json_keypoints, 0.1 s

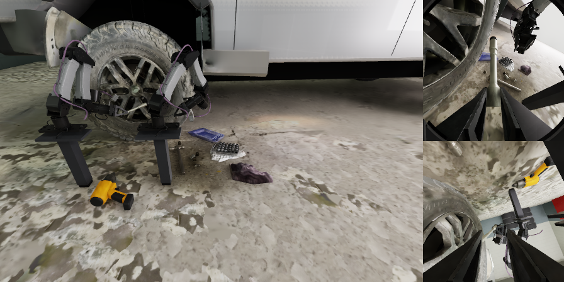R 263 -280 308, -14 81 -56, -97 1 25, 39. L 263 29 328, 37 -87 -33, -82 -47 34, 22. Camera -878 -454 789, 86 -4 -51, -4 -100 0
{"right": {"points": [279.1, -377.9, 375.8, 291.1, -280.4, 300.9, 234.1, -279.8, 315.7]}, "left": {"points": [218.3, 133.2, 366.6, 245.7, 19.0, 334.5, 279.5, 38.6, 320.5]}}

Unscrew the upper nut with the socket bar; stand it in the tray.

{"right": {"points": [273.2, -340.3, 369.1, 286.2, -227.5, 320.1, 228.8, -229.8, 335.6]}, "left": {"points": [216.2, 134.9, 329.3, 227.2, 20.1, 294.6, 245.7, 25.3, 289.0]}}
